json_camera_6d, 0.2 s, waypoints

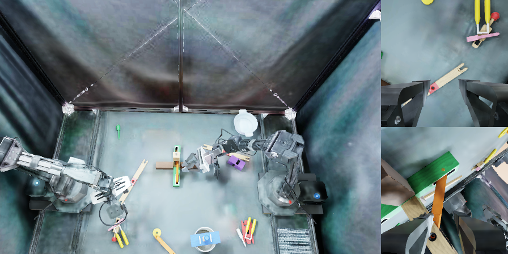R -30 184 1182, -87 45 20, 4 46 -89, 21. L -280 270 1044, 14 49 86, -89 44 -11, 39. Camera 1228, 3 -43 -90
{"right": {"position": [-0.030, 0.184, 1.182], "rotation": [0.486, 0.765, 0.422, 0.038, 0.464, -0.885], "gripper": 0.021}, "left": {"position": [-0.280, 0.270, 1.044], "rotation": [0.434, 0.750, -0.499, -0.891, 0.441, -0.112], "gripper": 0.039}}

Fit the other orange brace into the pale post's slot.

{"right": {"position": [-0.011, 0.185, 1.174], "rotation": [0.532, 0.696, 0.482, 0.098, 0.514, -0.852], "gripper": 0.021}, "left": {"position": [-0.253, 0.302, 1.045], "rotation": [0.469, 0.698, -0.542, -0.867, 0.481, -0.131], "gripper": 0.039}}
